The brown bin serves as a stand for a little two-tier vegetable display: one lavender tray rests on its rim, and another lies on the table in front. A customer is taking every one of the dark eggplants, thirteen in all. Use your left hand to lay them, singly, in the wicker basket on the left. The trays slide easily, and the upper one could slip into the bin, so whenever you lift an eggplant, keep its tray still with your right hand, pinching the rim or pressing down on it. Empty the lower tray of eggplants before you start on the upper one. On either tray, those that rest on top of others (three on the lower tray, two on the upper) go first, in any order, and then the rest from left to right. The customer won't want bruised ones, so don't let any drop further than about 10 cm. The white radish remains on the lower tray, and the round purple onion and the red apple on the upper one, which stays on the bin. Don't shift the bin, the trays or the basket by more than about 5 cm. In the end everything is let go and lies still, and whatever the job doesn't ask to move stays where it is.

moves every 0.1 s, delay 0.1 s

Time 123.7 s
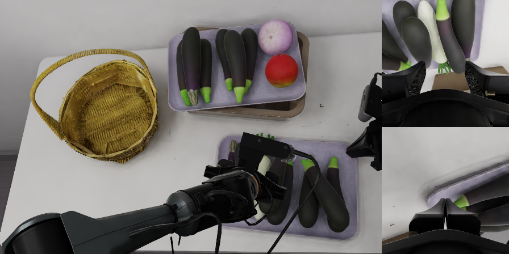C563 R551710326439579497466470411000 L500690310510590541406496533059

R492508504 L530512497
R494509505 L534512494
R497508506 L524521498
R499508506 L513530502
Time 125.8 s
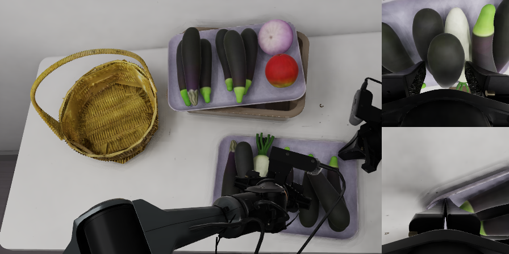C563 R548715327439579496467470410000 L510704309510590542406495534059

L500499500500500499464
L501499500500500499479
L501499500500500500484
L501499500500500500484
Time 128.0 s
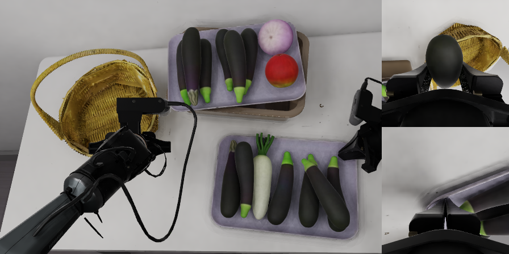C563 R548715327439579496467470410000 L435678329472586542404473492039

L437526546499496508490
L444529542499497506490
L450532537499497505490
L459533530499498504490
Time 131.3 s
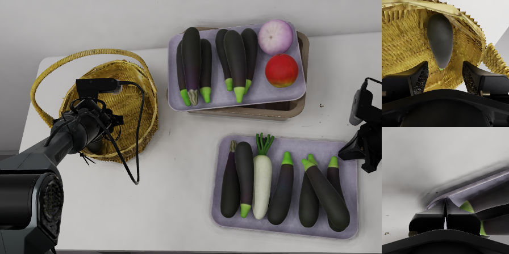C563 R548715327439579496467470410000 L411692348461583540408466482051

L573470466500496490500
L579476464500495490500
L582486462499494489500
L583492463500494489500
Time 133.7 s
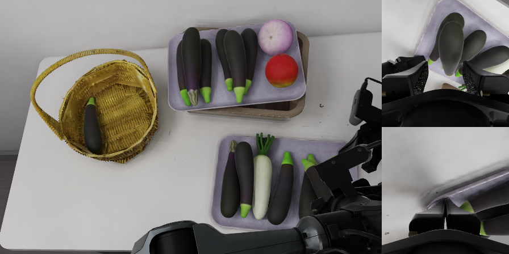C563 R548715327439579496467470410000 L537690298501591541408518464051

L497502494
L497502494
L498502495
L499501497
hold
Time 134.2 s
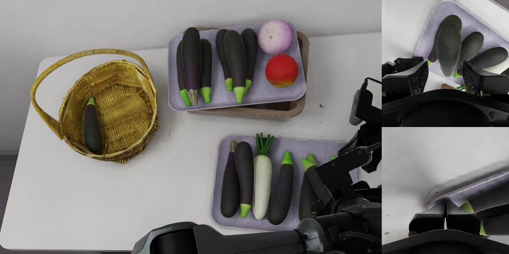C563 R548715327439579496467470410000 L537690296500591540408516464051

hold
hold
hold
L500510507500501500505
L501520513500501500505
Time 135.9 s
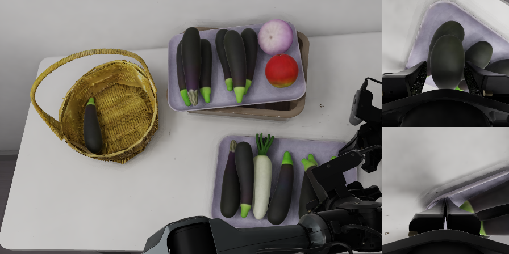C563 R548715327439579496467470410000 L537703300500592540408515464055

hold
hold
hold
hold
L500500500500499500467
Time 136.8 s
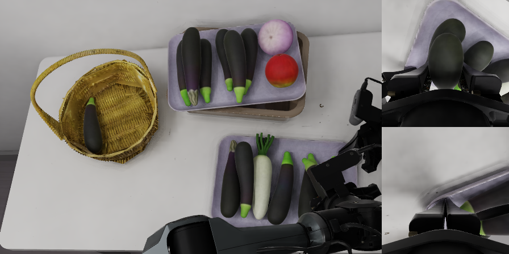C563 R548715327439579496467470410000 L537703301500592540408515464037

L500500499500500500486
L500491499
L500482498
L491468498
L483455499499500499490
L462451503498501497490
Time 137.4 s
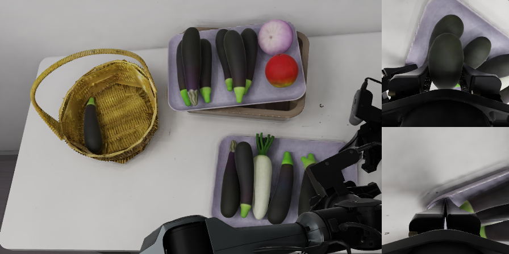C563 R548715327439579496467470410000 L535697301500591540408516464036

L443455507497500497490
L429464511497500496490
L426470514497501495490
L425475515498502494490
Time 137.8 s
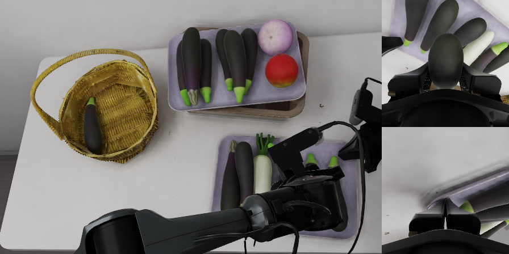C563 R548715327439579496467470410000 L509683306502593537409517462036

L424478516499502493490
L424482517500502493490
L424484519501502494490
L425488523502503494490
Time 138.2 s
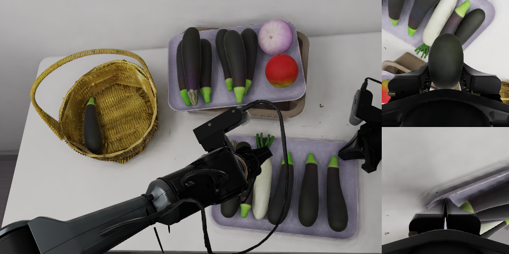C563 R548715327439579496467470410000 L481677314507593536410521462036

L426490526503504495490
L430494530505505495490
L434497533506506496490
L440500537508507497490
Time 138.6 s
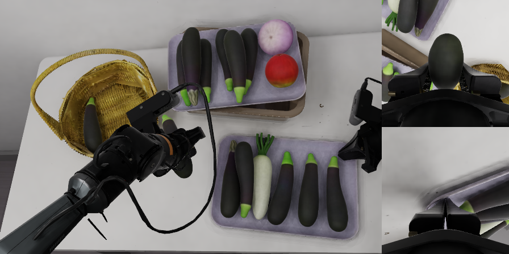C563 R548715327439579496467470410000 L459677323511592537410525464036

L445502539509508497490
L452508542509510498490
L457514544508510498490
L466517545508511499490
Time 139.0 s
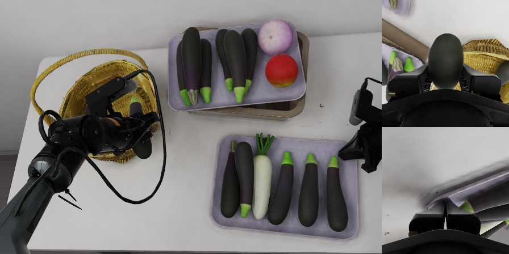C563 R548715327439579496467470410000 L441681335518590540409530473036

L472517545509510499490
L480519541509509499490
L485522536508507499490
L492522529506505499490
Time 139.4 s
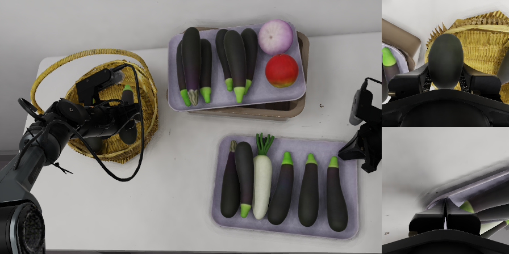C563 R548715327439579496467470410000 L434690347525587543407534485036

L496521524505504499490
L500520521504502499490
L501520519504502499490
L502520517504501499490
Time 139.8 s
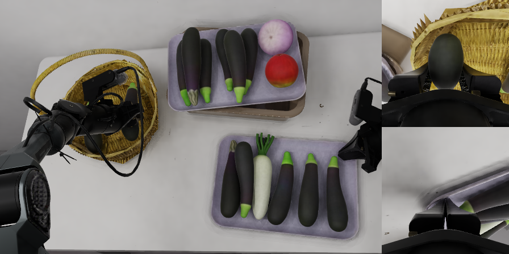C563 R548715327439579496467470410000 L434699352528586544407536489036

L503520516503500500490
L502516514
L501512512
L503504509
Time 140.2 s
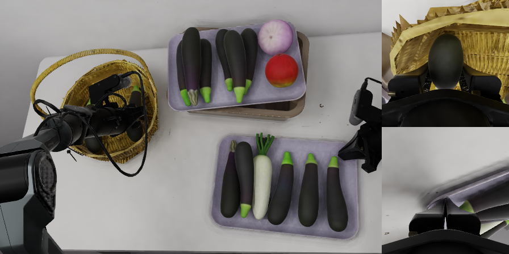C563 R548715327439579496467470410000 L433707355527585544407536488036

L504499508
L504496507
L504496506
L503496506
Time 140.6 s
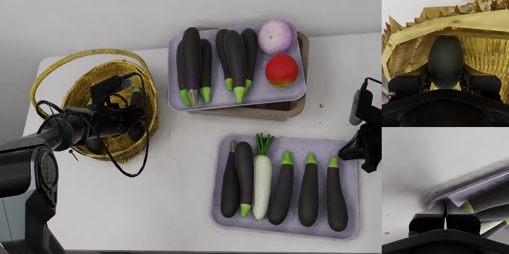C563 R548715327439579496467470410000 L433708355527585545407536489036

L503496506
L503496505
L502497503
hold
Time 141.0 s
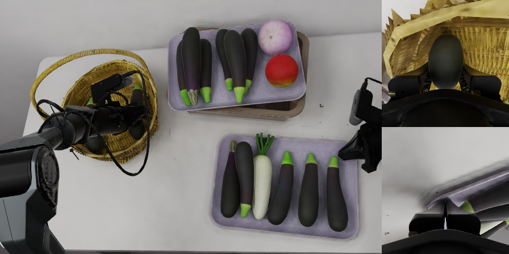C563 R548715327439579496467470410000 L434707356527584546407536489036

hold
hold
L500499501500500500516
L500498501500500500516
L500493499500500500512
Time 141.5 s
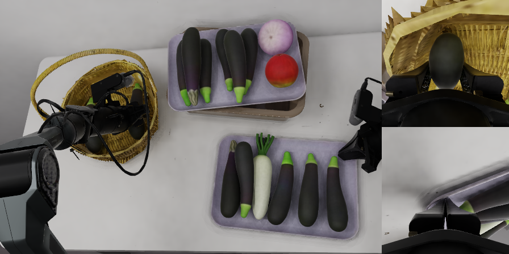C563 R548715327439579496467470410000 L434707357527584547407536489051

L500489495
L500479490
L501472486500501501500
L507469479499502502500
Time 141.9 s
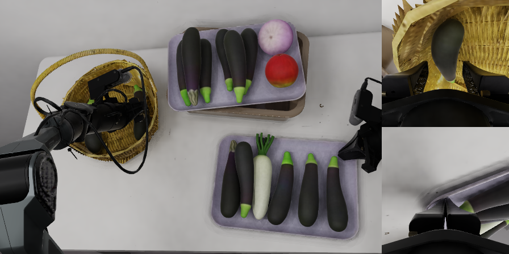C563 R548715327439579496467470410000 L433699356526584549407534490051

L512469474497502503500
L524469466496504505500
L534469459495504507500
L546477451495505508500
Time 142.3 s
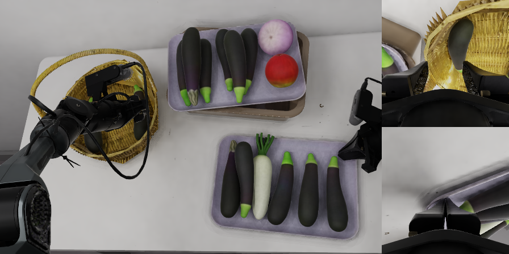C563 R548715327439579496467470410000 L440688349523585547405530493051

L553486446494505509500
L556499445494505509500
L556506445494504508500
L555513446495503508500
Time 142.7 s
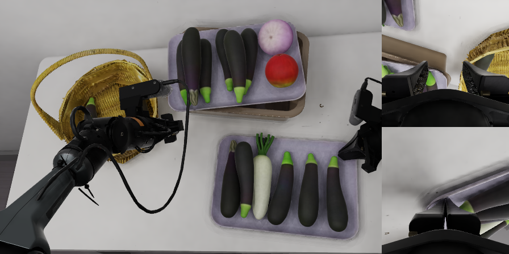C563 R548715327439579496467470410000 L460684331519589541402520500051

L554517447496503508500
L551519449498502508500
L547520452499502508500
L540521457500501508500
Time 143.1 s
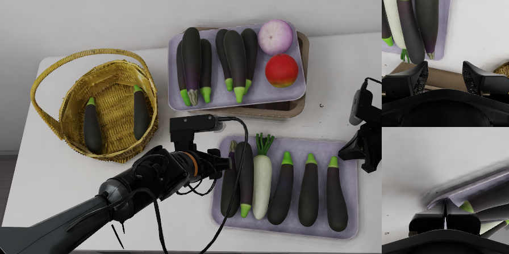C563 R548715327439579496467470410000 L480688313514591538401513505051

L535521461501500508500
L529516470502499506500
L525513476503499505500
L517510484503499505500
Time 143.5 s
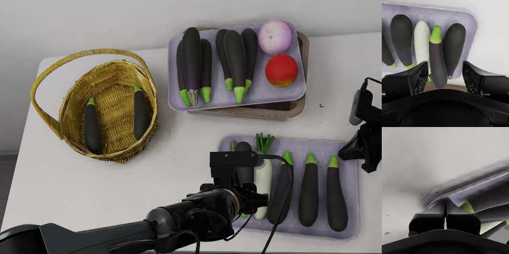C563 R548715327439579496467470410000 L492694301510591539401508507051

L511508488503499504500
L503505495502499504500
L498503499501499503500
L496502502501499503500
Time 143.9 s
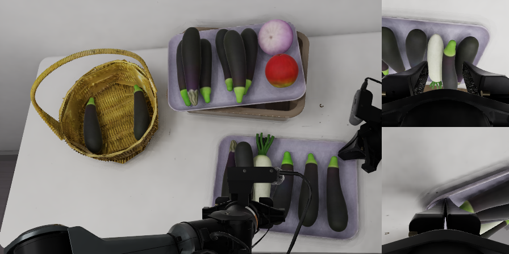C563 R548715327439579496467470411000 L496696297509591541400506507051

L495501502
L495502502
L495502502
L496501502
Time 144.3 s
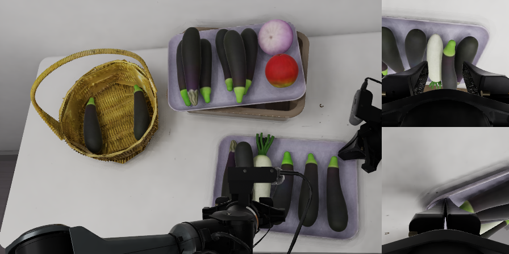C563 R548715327439579496467470411000 L495696297507591541400505507051

L497501501
hold
hold
hold
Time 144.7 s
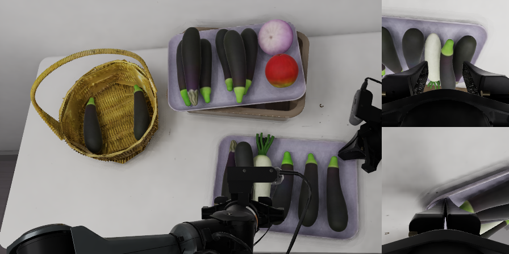C563 R548715327439579496467470411000 L495696298506591542400504507051

hold
L499509500500500500479
L499518500500500500479
L500526500500501500489
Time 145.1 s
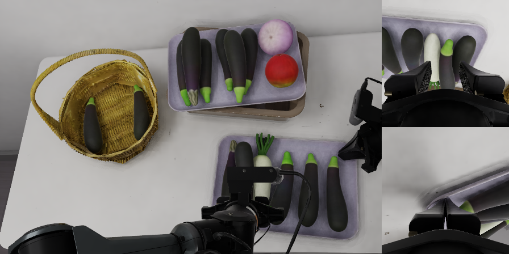C563 R548715327439579496467470411000 L494698298505590542400502506032

L501529499
L502526499
L503521498
L503513498
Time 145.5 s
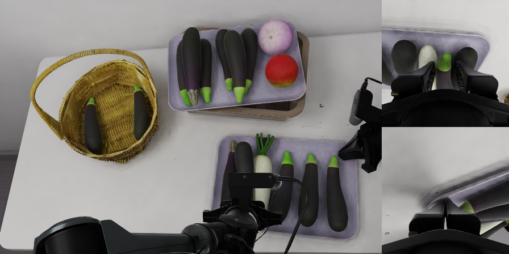C563 R548715327439579496467470411000 L494707298505590543400503507031

L501506498
L500503498
L500502498
L500502498
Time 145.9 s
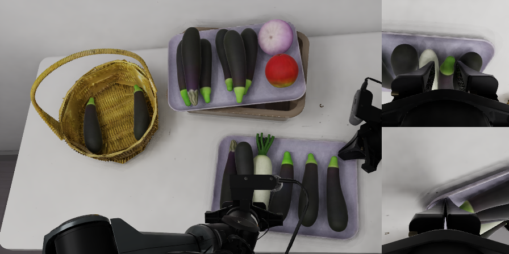C563 R548715327439579496467470411000 L495708298506590543400503507031

L500502498
L500502498
hold
hold
hold
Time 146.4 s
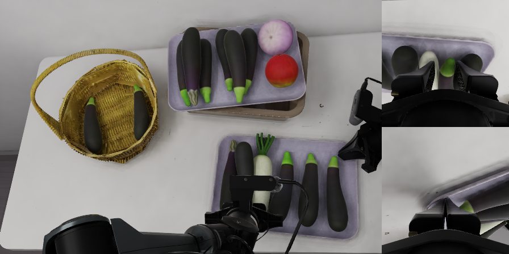C563 R548715327439579496467470411000 L495708298506590542400504507031

hold
L500500500500499500469
L500500500500499500469
L500500500500500500481
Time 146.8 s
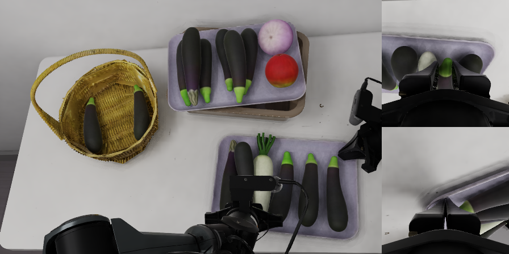C563 R548715327439579496467470411000 L495708298506590542400504507018

L500500500500500500483
L500500500500500500483
L500500500500500500483
L500491499
L500483499
L496474498
L494466499500499500490
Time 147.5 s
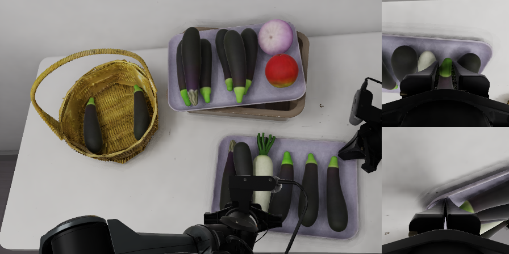C563 R548715327439579496467470411000 L494704297506591542400503507018

L483459501501496500490
L471454503501494501490
L452452509501491502490
L435454514501489504490
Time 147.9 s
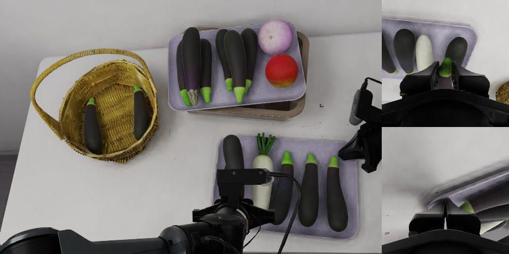C563 R548715327439579496467470411000 L487691298504590543400504502018

L423462522500488505490
L419469528500489506490
L422480535499491506490
L427488540498493505490
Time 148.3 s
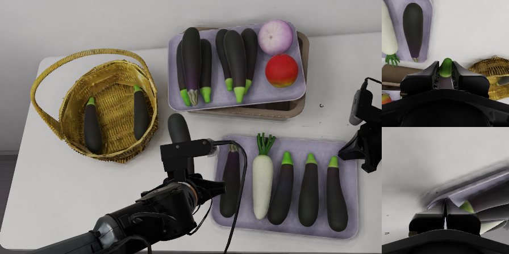C563 R548715327439579496467470411000 L462681308493590543401498487018

L430498544496495504490
L433504548495496503490
L439513552494498502490
L441520553494499502490
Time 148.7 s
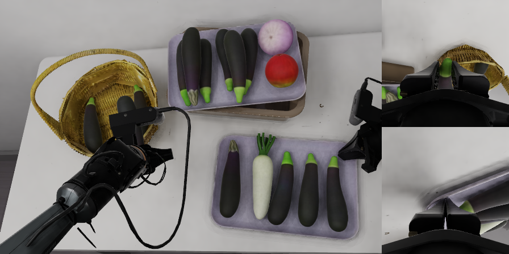C563 R548715327439579496467470411000 L436684324483593532403490480018

L448525548494499501490
L454527543495500500490
L464528535496500499490
L471528528497500499490
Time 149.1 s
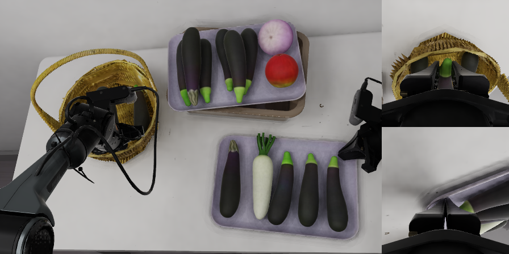C563 R548715327439579496467470411000 L421695336482596523403487480018

L480526522
L486524518500500499490
L493518515
L497513513503500499490
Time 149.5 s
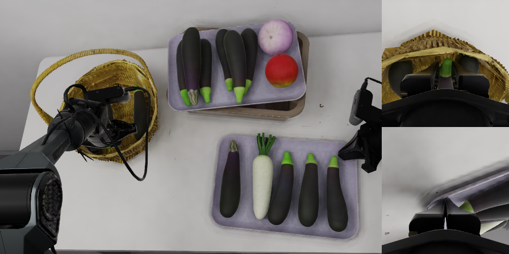C563 R548715327439579496467470411000 L418704339482597519403486480018

L498505511504500500490
L498500509504500500490
L498497507503499500490
L498497506
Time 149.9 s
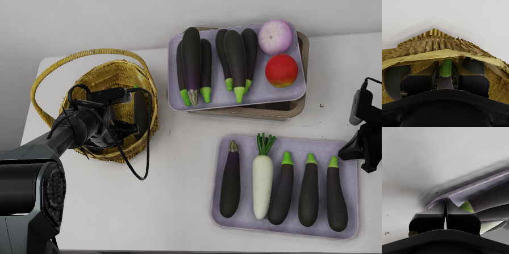C563 R548715327439579496467470411000 L418707341483596520403487480018

L498497505
L498496505
L498496505
L498497505
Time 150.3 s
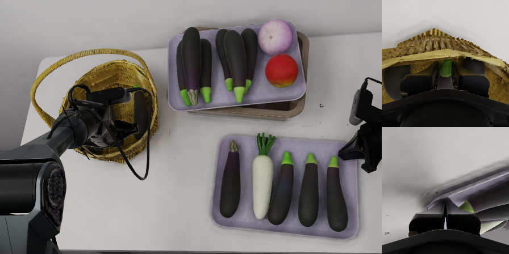C563 R548715327439579496467470411000 L418706341483596521403487479018

L499497504
L499498502
hold
hold
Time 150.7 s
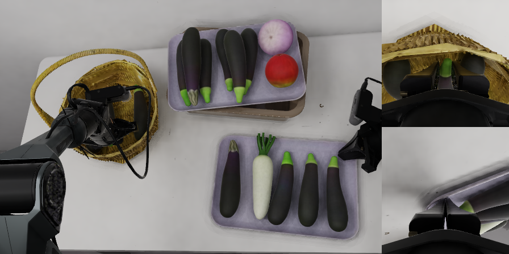C563 R548715327439579496467470411000 L417706342483596522403488479018

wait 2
L500499500500501500535
L500498500500501500535
L500493498500501500527
L500488496500500500507
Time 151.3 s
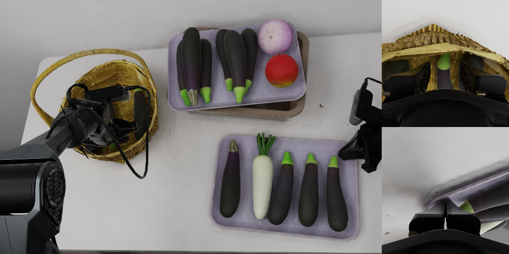C563 R548715327439579496467470411000 L417705342483596522403487479051

L504477492500500499500
L509468487500500499500
L524462480501501498500
L537461475502503497500
